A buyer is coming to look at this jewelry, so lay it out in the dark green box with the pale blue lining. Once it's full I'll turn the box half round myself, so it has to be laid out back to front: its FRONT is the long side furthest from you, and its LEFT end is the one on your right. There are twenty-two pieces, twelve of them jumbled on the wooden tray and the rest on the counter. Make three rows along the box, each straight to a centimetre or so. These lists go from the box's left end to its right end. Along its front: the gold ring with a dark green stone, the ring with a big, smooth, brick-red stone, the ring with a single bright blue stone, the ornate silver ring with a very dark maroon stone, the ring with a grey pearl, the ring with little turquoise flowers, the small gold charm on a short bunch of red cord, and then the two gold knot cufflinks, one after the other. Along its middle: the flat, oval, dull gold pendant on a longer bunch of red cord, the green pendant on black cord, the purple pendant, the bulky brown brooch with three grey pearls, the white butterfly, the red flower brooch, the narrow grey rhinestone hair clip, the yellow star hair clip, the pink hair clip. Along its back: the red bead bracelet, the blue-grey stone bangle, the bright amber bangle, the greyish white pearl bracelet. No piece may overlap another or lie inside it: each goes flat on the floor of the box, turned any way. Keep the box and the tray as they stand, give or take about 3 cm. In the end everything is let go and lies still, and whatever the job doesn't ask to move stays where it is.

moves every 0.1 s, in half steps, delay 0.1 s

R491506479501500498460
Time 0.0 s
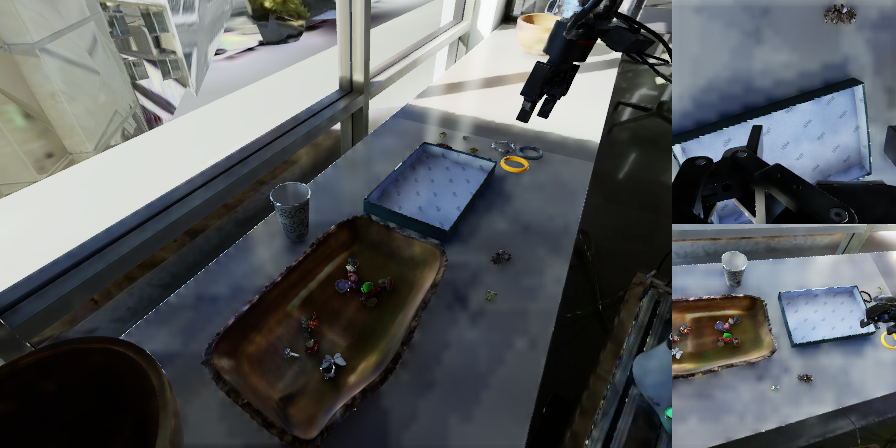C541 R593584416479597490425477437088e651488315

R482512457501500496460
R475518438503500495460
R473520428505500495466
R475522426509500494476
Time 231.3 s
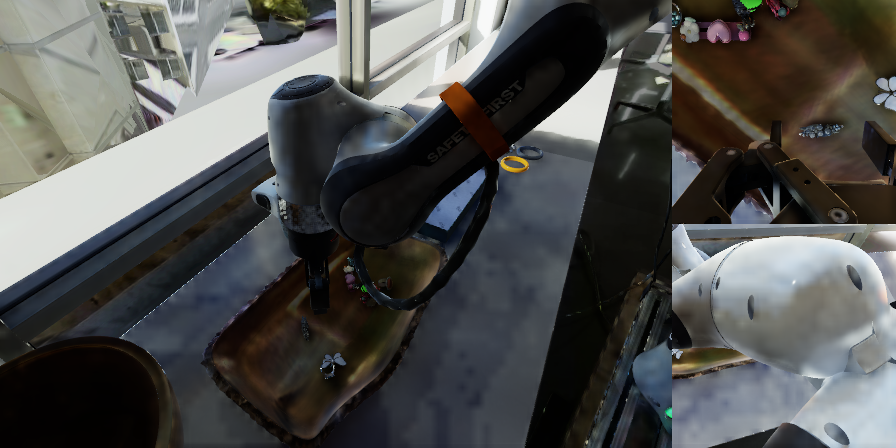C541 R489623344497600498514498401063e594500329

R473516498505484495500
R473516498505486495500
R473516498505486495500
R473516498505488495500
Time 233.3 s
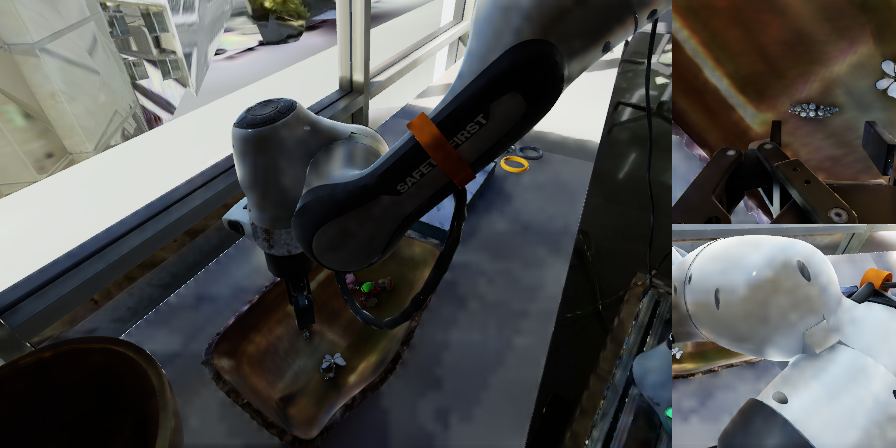C541 R482627340500600500528500404063e587505330

R504496499
R504496501
R504496501
R504498501
R504498499
R504498499
R504518499500502500500
R502536500
R502538500500504500500
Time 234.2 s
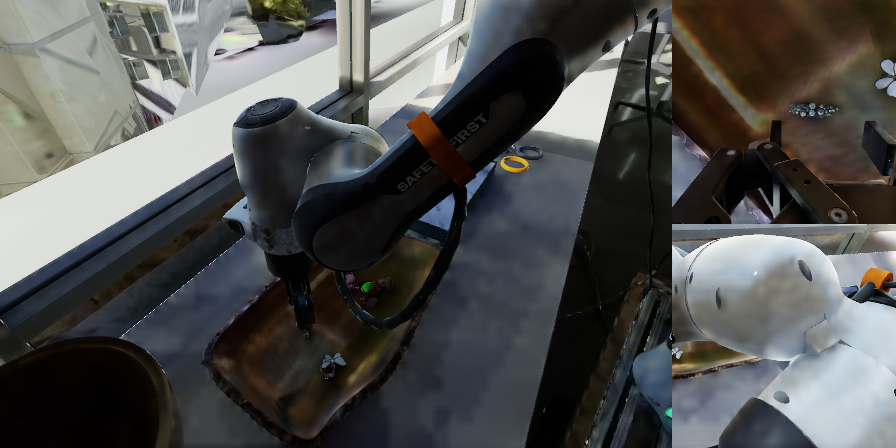C541 R483627340501600500527500404063e587505330

R498548500
R492550502499506502500
R488550503499506504500
R486548503499504504500
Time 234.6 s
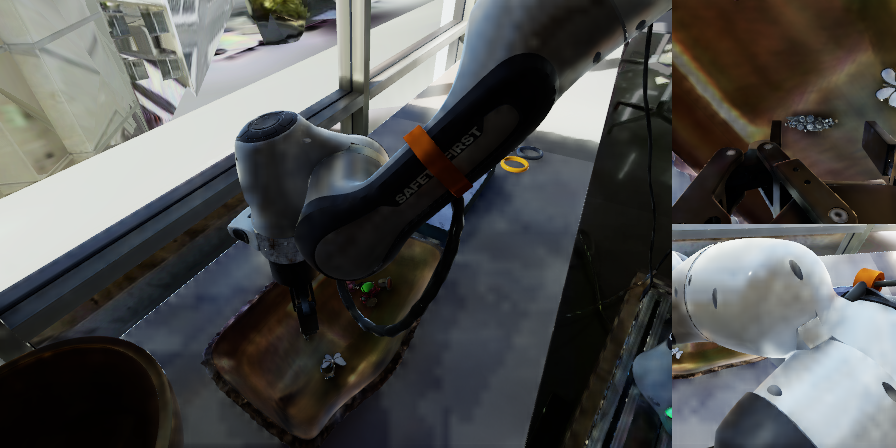C541 R484631340502600500525499403063e586506330

R486538503499504506500
R486534503
R486532503
R488530503
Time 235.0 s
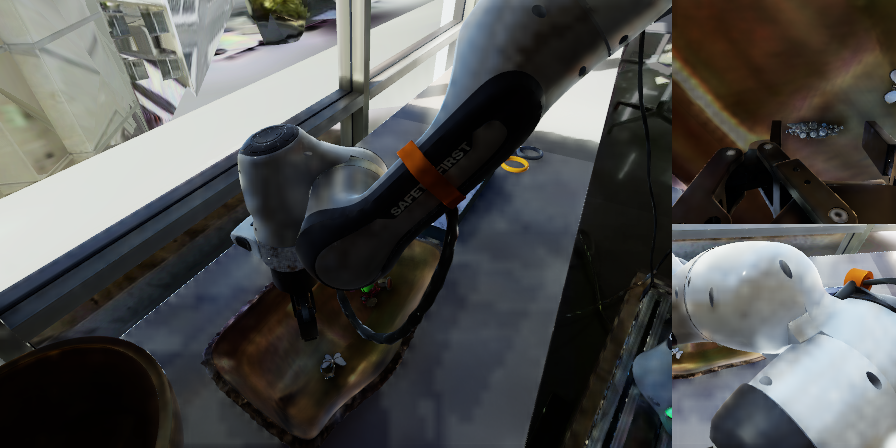C541 R484635340502600499524499403063e584508331

R489530505
R489528505
R491526504
R493526504
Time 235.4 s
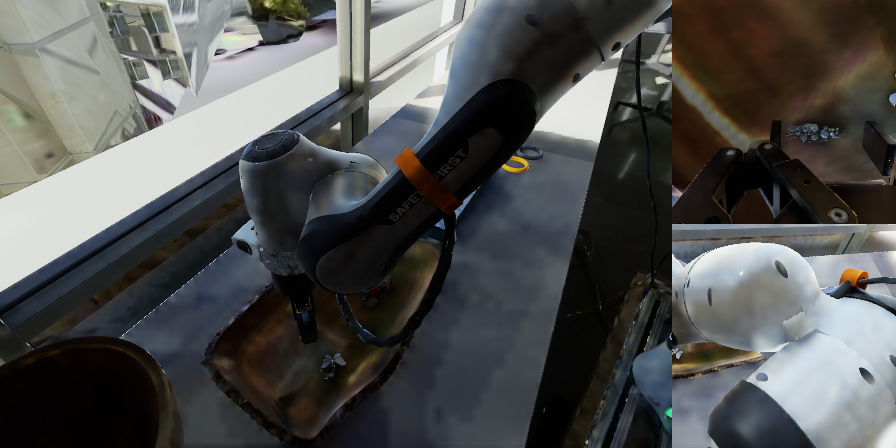C541 R483637340502600499524499403063e583508331

R493522504
R493520504
R493518506
R491518506
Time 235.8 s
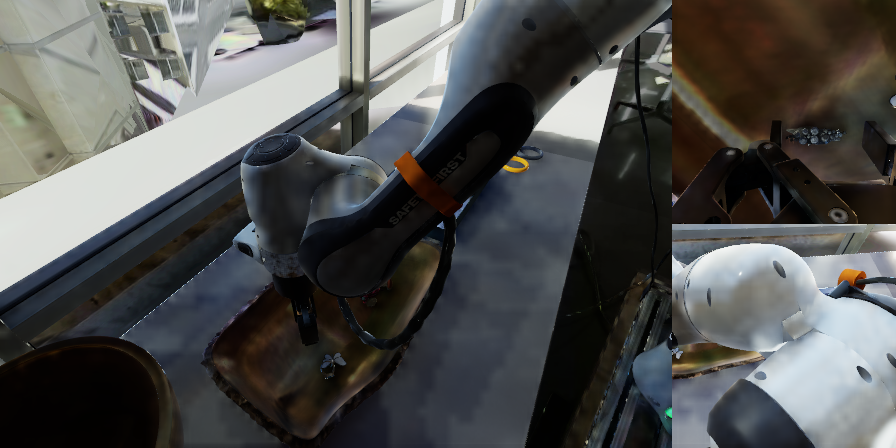C541 R483638340502600499524499403063e583509331

R493516506
R495512503
R496504501
hold
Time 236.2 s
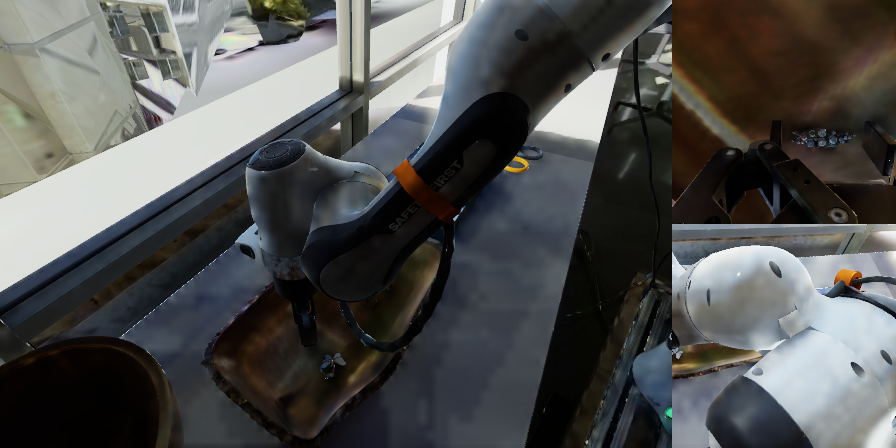C541 R483640340500600499523499403063e582509331

R500496498
R500496498
R500496498
R500496498
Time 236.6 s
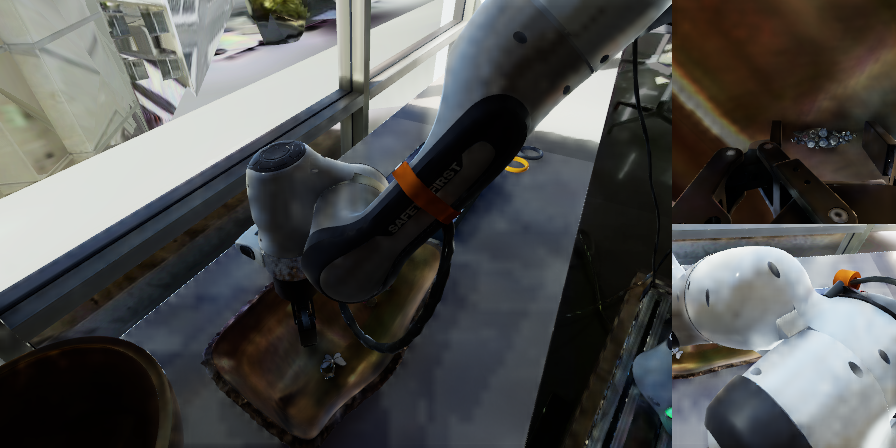C541 R483640340500600499523499403063e582510331

hold
R500496500
R500496500
R500496500
R500496500500500498460
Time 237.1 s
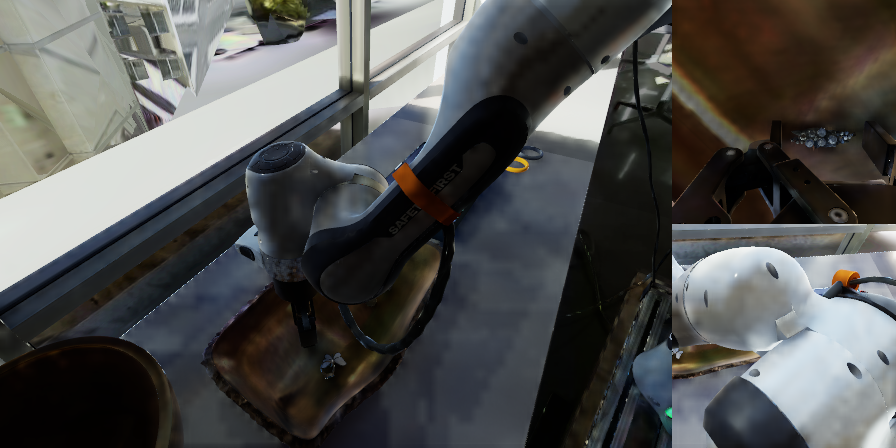C541 R483640340500600499523500403063e582510331

R500496500500500498460
R500498500500500498460
R502498500500500498460
R502500500500500498460
